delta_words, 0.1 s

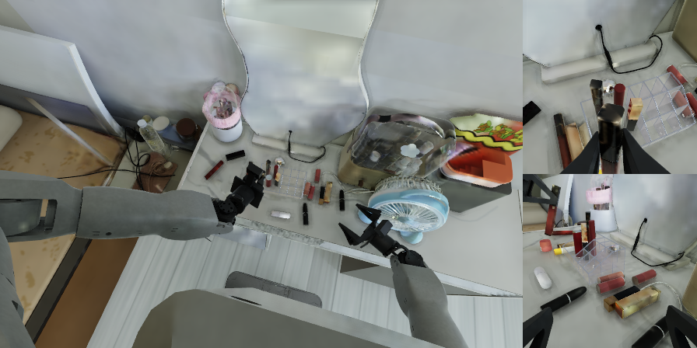R 298 836 216, -71 6 70, 70 0 71, 89. L -1 780 327, 47 50 73, 84 1 -55, 18. Base. Head 15 66. Camera 931, 0 92 40, 100 0 0

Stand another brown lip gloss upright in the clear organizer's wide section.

R tipaway 0 open 1 L right 15 up 2 away 3 tipaway 6 cw 3 tipright 4 close 6 B500500500
